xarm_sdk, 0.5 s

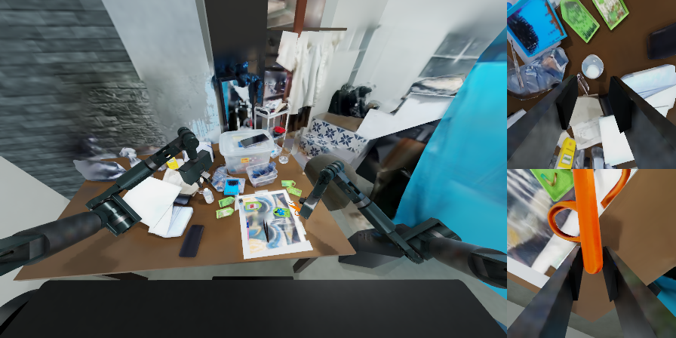R 462 -270 56, 0 0 -100, 76 -65 0, 20. L 573 256 160, 0 1 -100, -90 44 1, 33. Base. Camera 108 2 721, 71 0 -70, 0 -100 0
right.set_servo_cartesian([462.3, -269.9, 56.3, 179.8, 0.1, 49.4])
right.set_gripper_position(213)
left.set_servo_cartesian([573.0, 255.7, 160.4, 179.7, 0.2, -116.2])
left.set_gripper_position(349)
base.move(0.0, 0.0, 0.0)

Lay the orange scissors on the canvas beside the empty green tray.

right.set_servo_cartesian([404.6, -205.1, 26.8, 179.9, 0.1, 63.7])
right.set_gripper_position(86)
left.set_servo_cartesian([573.0, 255.8, 160.4, 179.6, 0.3, -116.1])
left.set_gripper_position(344)
